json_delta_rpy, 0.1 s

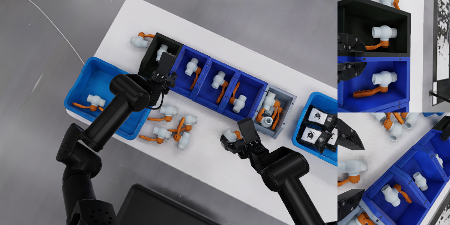R 482 -17 80, 34 40 -85, 76 -65 0, 84. L 587 308 67, 57 1 -82, 2 -100 0, 23. Camera 210 125 1410, 17 8 -98, 45 -89 0

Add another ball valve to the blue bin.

{"right": {"position": {"x": -2.4, "y": 1.8, "z": -1.0}, "rotation": {"roll": 0.0, "pitch": 0.1, "yaw": 1.1}, "grip": 0.79}, "left": {"grip": 0.00}}
